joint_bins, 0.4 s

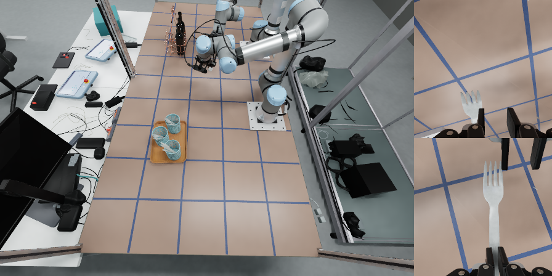R joints 118 -88 113 -131 -77 -46, 381 49 215, 9 33 -94, 96 -27 0, 10. L joints -84 -86 -113 -79 58 -61, 434 144 240, -8 -55 -83, 94 -32 12, 28. Camera 449 1137 1026, -3 -49 -87, -100 -1 4

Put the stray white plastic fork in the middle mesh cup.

128 128 128 128 128 128 0 121 130 126 126 127 114 81
